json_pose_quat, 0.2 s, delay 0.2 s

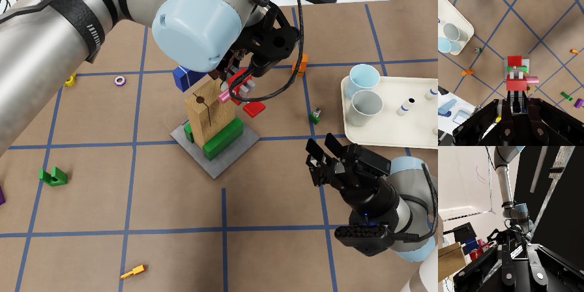R 380 -165 339, 40 66 63, -13 -64 75, 30. L 555 -24 307, 12 11 -99, -67 74 0, 27. Camera 170 -22 809, 41 3 -91, -2 -100 -4
{"right": {"position": [0.380, -0.165, 0.339], "rotation": [0.142, 0.160, 0.397, 0.893], "gripper": 0.030}, "left": {"position": [0.555, -0.024, 0.307], "rotation": [0.074, -0.357, 0.931, 0.029], "gripper": 0.027}}

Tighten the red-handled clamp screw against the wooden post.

{"right": {"position": [0.428, -0.149, 0.331], "rotation": [0.452, 0.070, 0.469, 0.756]}, "left": {"gripper": 0.000}}
